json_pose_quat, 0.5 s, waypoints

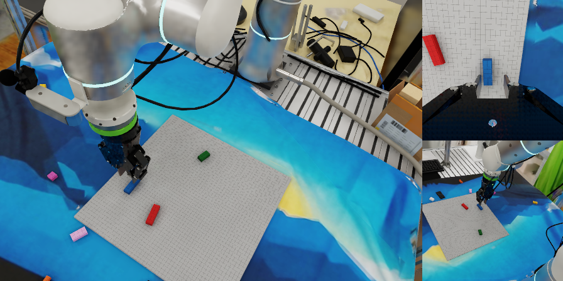R 578 -92 47, 0 0 -100, 1 -100 0, 34. Camera 845 200 689, -57 -22 -79, -48 87 10
{"arm": {"position": [0.578, -0.092, 0.047], "rotation": [0.000, -1.000, -0.003, 0.001], "gripper": 0.034}}

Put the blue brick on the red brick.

{"arm": {"position": [0.585, -0.084, 0.032], "rotation": [0.001, -1.000, -0.003, 0.002]}}
